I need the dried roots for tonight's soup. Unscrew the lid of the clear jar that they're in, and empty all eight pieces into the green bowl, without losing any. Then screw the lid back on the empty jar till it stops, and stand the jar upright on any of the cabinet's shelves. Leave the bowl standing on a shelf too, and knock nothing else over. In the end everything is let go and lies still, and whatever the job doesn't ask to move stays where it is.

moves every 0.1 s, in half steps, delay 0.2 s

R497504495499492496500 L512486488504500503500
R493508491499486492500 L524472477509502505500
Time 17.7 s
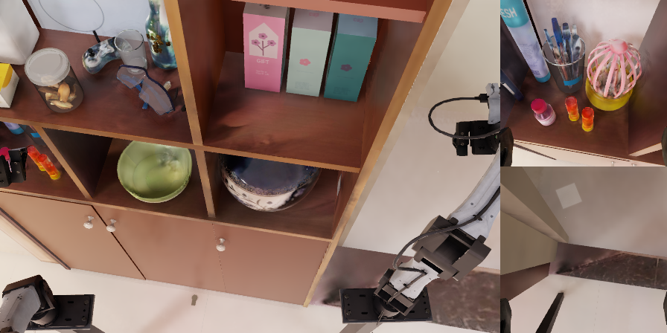C563 R621736387499588547600500504098 L370737377498557582600500502098

R488512484498476486500 L539448469517502509500
R485508481499468480500 L548432467523504508500
R485500481501468478500 L541432472521500507500
R483502481502464476500 L538422479528500504500
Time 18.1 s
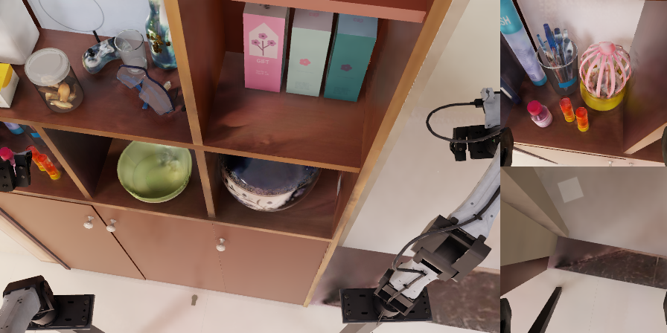C563 R620739385497590543599497512098 L377733374501553585600504497098

R481506479500460474500 L537408485534500501500
R482506483499464478500 L526412490533498499500
R483506481500460476500 L527406494535498495500
R481508479500456476500 L533402497539500494500
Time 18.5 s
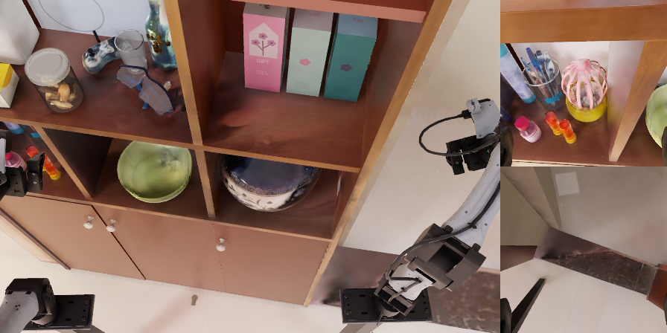C563 R618741381499591542595488528098 L386725371505543590599507491098

R483506481501464480500 L525414496533498493500
R479506481501460478500 L522416499536494491500
R475510476502454476500 L528410504540494490500
R468516471504448474500 L535416509540492490500
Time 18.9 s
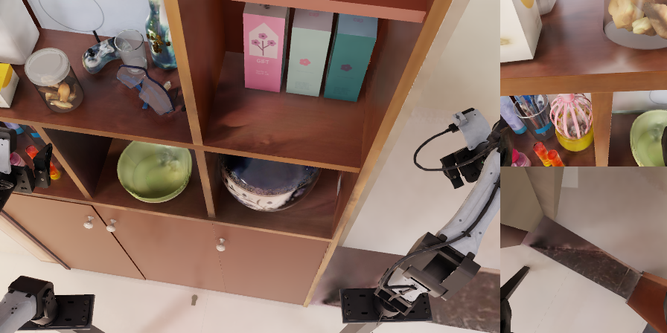C563 R616743377500592540588481544098 L393715372510527596599507488098

R466516469504444474500 L530436513536486491500
R462518468506442475500 L532456519527480494500
R462520468506442475500 L535470523521476497500
R458522467506440477500 L537472522519472497500
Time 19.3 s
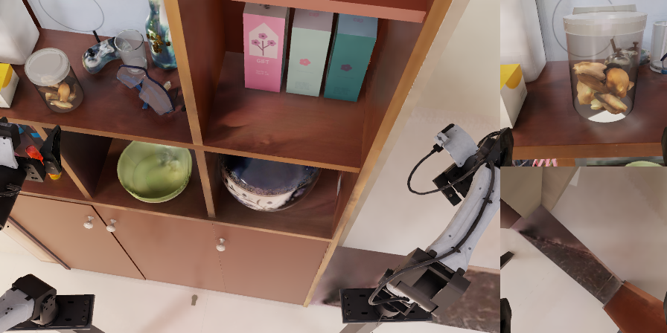C563 R611747371500592540572472563098 L403700373513502599599502487098

R458518469508442477500 L534476515514472498500
R470510483507456483500 L515488508508474503500
R470508485506458485500 L495498503501480506500
R470512485506458487500 L484500500499486506500
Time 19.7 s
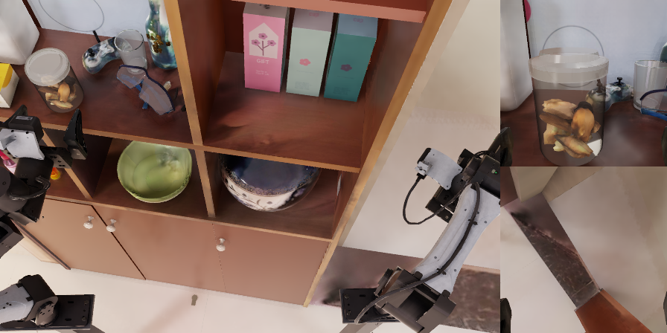C563 R606751364501591541550464579098 L413695377506491599600499494098

R468512483506460487500 L486494496502492502500
R470508487506464489500 L492494497
R473504490505470493500 L496494497
R477506492503474494500 L499492496
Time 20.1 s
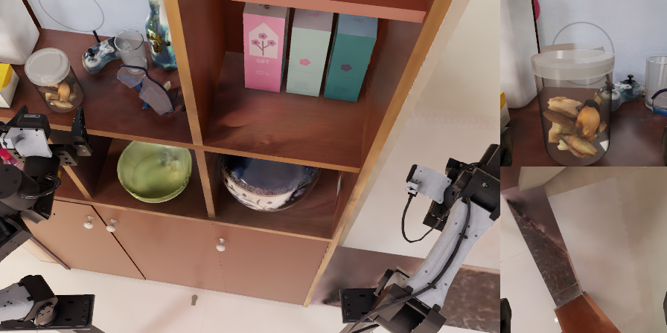C563 R602753361501591542534461585098 L411696378500492600600501501098

R477506492503476496500 L499492496
R477506492503478496500 L499492496
R475506490503480496500 L498492498
R477504490502480498500 L498492498
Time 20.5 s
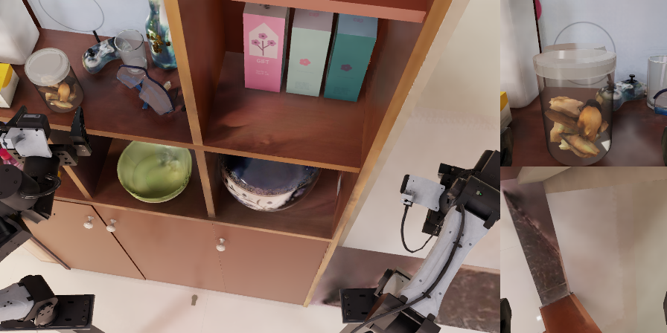C563 R600754359501590543524458588098 L411696377499492600600502501098

R481504495502484500500 L498494498
R486502500502488500500 L498492498
R488500502502492502500 L498494498
R488500502502494502500 L498494498
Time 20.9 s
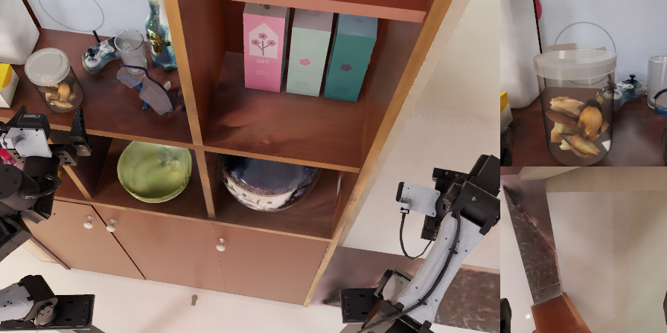C563 R599755357501590543518458589098 L411696377499492600600502501098

R488500502501494504500 L498494498
R490500502501496504500 L498494498
R490500502501496504500 L498494498
R490500502 L498494498
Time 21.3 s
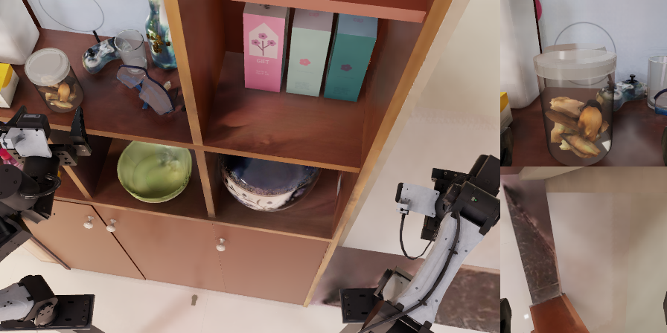C563 R599755357501590543517458589098 L411696377499492600600502501098

R490500502502496502500 L500496498
R490500502502496502500 L500496498
R492500501
R492500501
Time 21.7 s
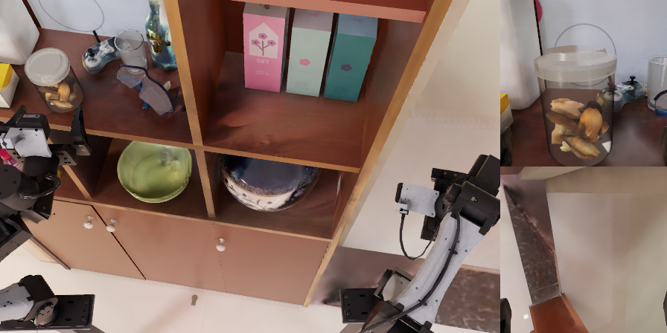C563 R598755357500590543516458589098 L411696377499492600600502501098

R492500501
R492500501
R492500501
R492500501
R494500501
R496498501
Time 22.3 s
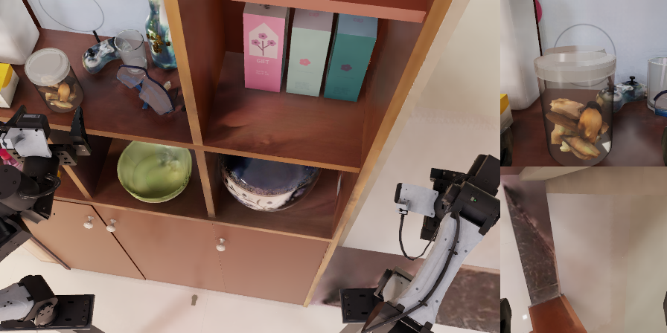C563 R598755357500590543516458589098 L411696377499492600600502501098

hold
hold
L497502510
L493506521
L494512542
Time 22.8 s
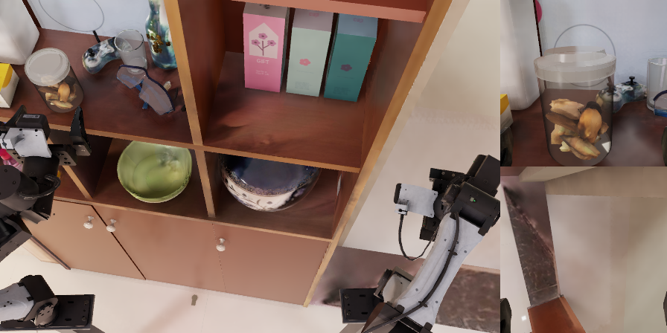C563 R598755358499590543516458589098 L411695377499491600600502501098

L495520560
L507522550498506502500
L515526549496508501500
L511522546496508499500
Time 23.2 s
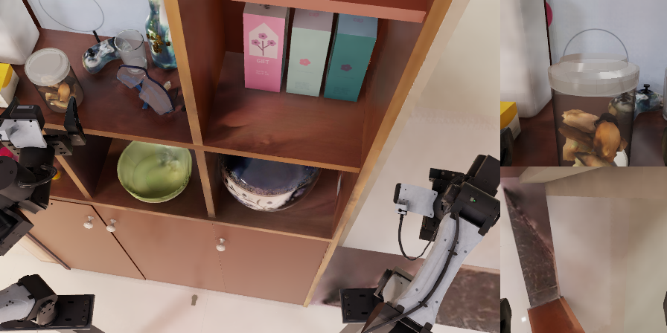C563 R597755358499590543516457589098 L408696384497490599600502504098

L507522550496506499500
L508518538496506497500
L509514532498506498500
L506510529499506496500
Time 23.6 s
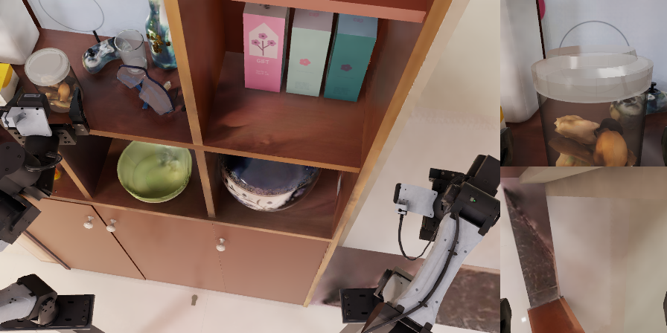C563 R597755358499590543516457589098 L408698390497491600600503503098

L504510529
L506510529
L506506527
L502504527
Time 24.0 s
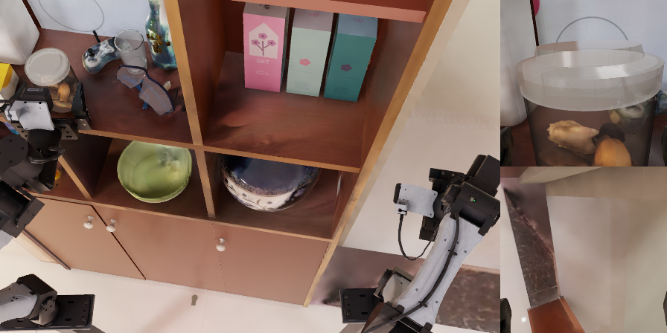C563 R597755358499590543516457589098 L408699393499491600600503502098

L500500524
L501498518
L502494512
L501492508
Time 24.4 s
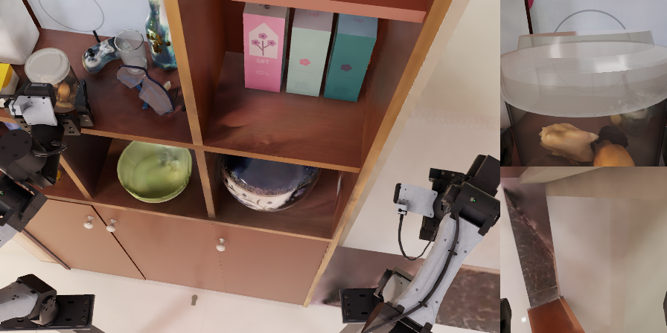C563 R597755358499590543516457589098 L408700396499492600600503501098

L499492508
L499492508
L497492508
L497492508
L497492508
L499492508
L499492506
L499492508
L499492508
L499492508
L499492506
L497492506
L497490506
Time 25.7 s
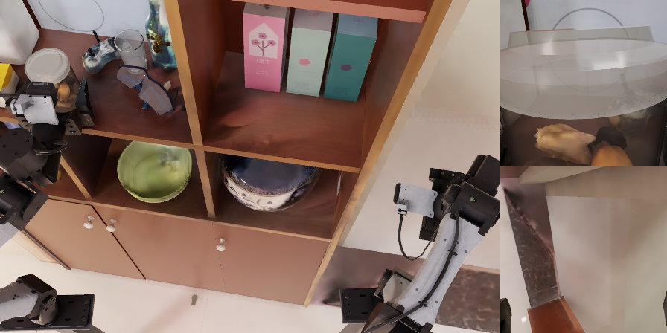C563 R597755358499590543516458589098 L409701396500492600600503500098

L497490504
L497490504
L499490504
L499490504
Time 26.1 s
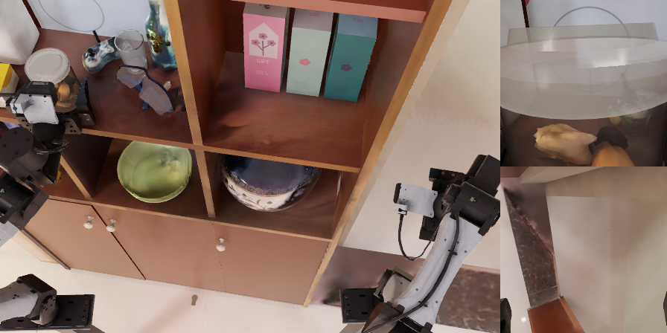C563 R597755358499590543516457589098 L409701397500493600600502500098

L497490504
L497490504
L497490504
L497490504
L497490504
L500490502
L500490500
L500494500
hold
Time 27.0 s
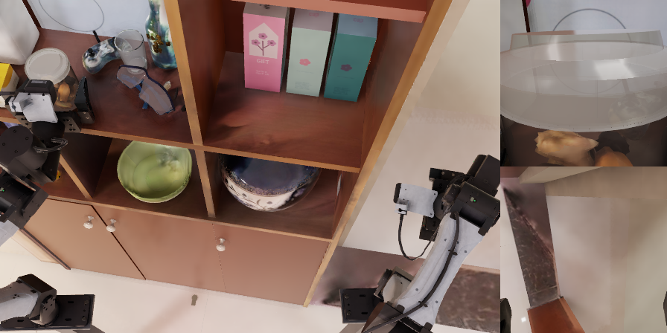C563 R597755358499590543516457589098 L408700397500492600600501500098

hold
hold
L500498500500500500460
L500498500500500500460
L500498500500500500460
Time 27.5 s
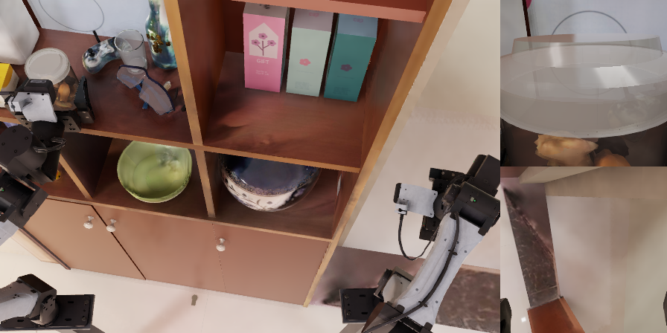C563 R597755358499590543516457589098 L409699397500492600600501500078

L500498500500500500460
L500498500500500500460
L500498500500500500460
L500488500
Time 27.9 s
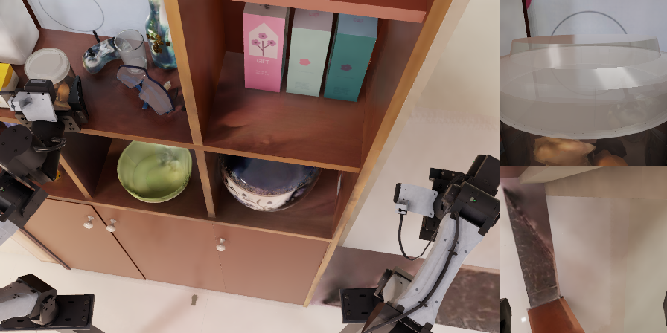C563 R597755358499590543516457589098 L409699397500492600600501500075

L498474498
L498452498
L497434495
L497448495
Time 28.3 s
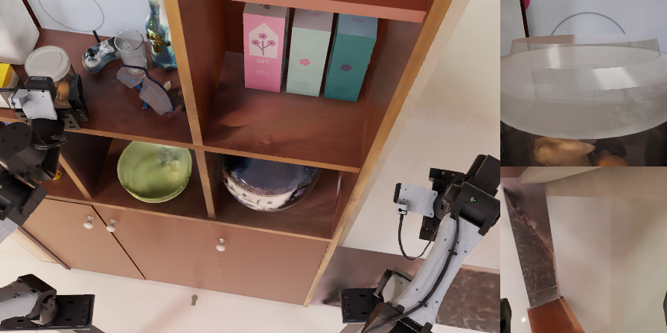C563 R597755358499590543516457589098 L409697398500493600600502500075

L497472495
L498496498
hold
hold
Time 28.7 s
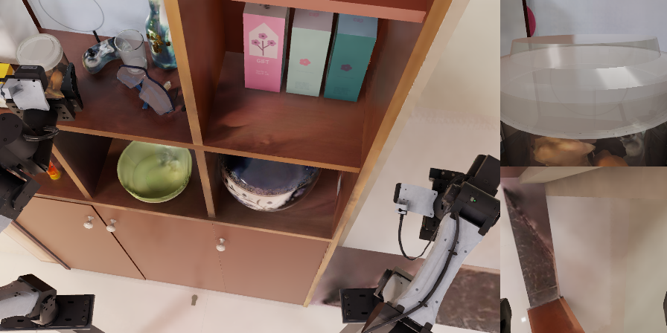C563 R597755358499590543516457589098 L409690397500492600600501500075

hold
R488508488498492498500 L513502484500504502490
R477514476497486493500 L523500467502508502490
R466524469494474489500 L537496445504514503490
R463538462490468488500 L543496428506518503490
R469544465486470488500 L537506431503516505490
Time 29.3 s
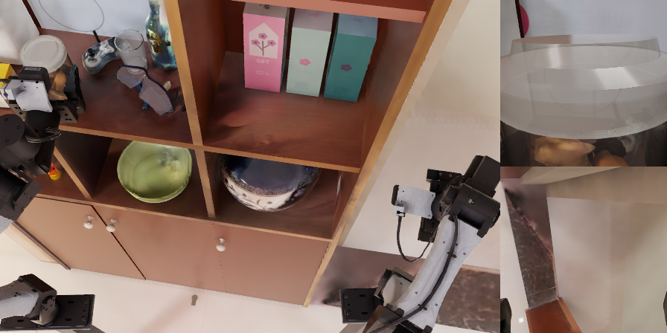C563 R594754356498590544510456589098 L413689394505490599600500495075

R472546470484468487500 L538518435503514507490
R472546471482468487500 L544526436501516508490
R478546472482472487500 L541526442502516510490
R478544472483474489500 L538524439503516509490
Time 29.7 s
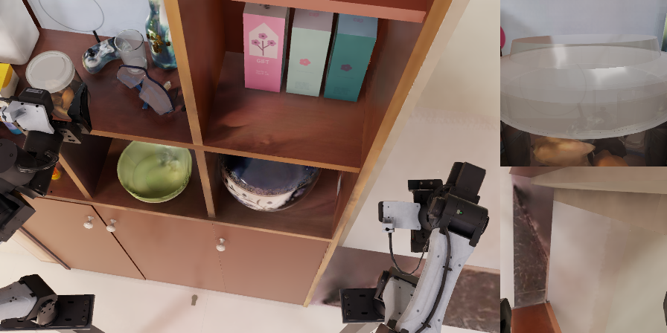C563 R588759352494592538491461592098 L421687382518486597598499482075

R476542472483478489500 L540526435505518509490
R476538474485480492500 L539528443503516509490
R479532477487494494500 L542538448502516510490
R481526477488506496500 L548546449500516512490
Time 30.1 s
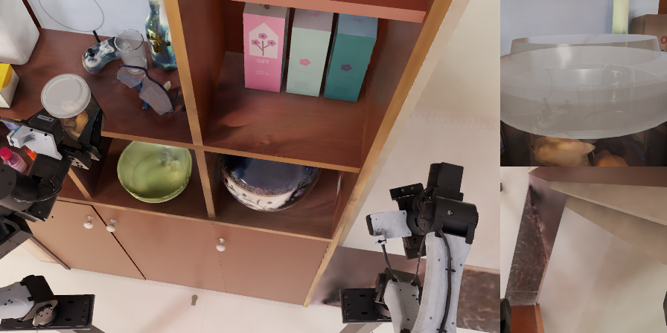C563 R582763350491595531474468591098 L429687371531483594595500468075

R485524478490512497500 L546548452500516512490
R489522478494522499500 L547554457500514514490
R491520480496526501500 L549560459500512514490
R495518481495528503500 L548560463500510514490
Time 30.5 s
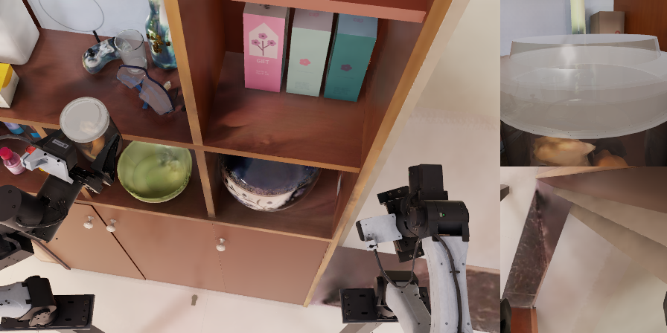C563 R577764348490595529472469591098 L437691362543483589590502457075

R495518481493530503500 L549570469499508518490
R495518481493532505500 L555576474497506520490
R494518483495530505500 L554580478497504522490
R495520481495532505500 L556584480497504522490
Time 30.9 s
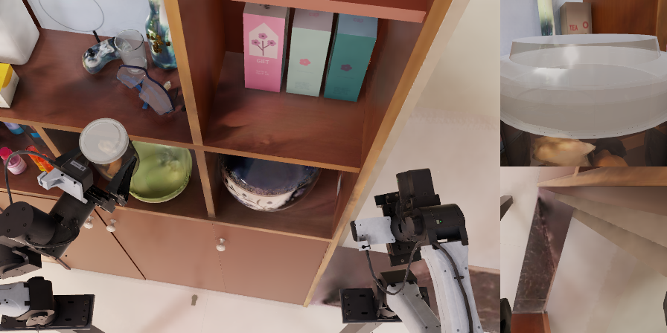C563 R574764346489595529484469594098 L447698355551486585586506449075

R495524479493532505500 L553588482497502520490
R497524481493532505500 L549584483499502520490
R497526481491534505500 L549590483499500522490
R495526479491534507500 L547592483498500524490
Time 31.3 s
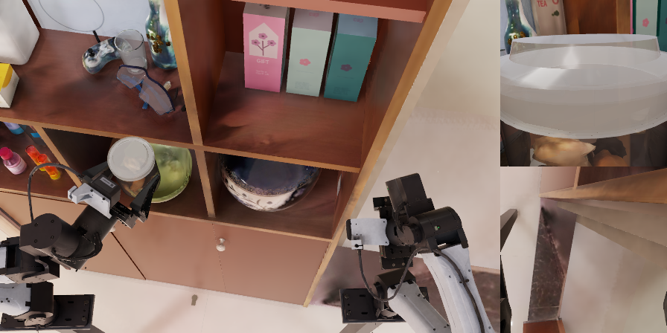C563 R571765344487595529494470595098 L455707353554490583584510446075

R497528479491532507500 L543588484499500522490
R497530477489532504500 L541592484499500522490
R497534477487530504500 L541594484499502522490
R497534477488528502500 L537590483499502522490
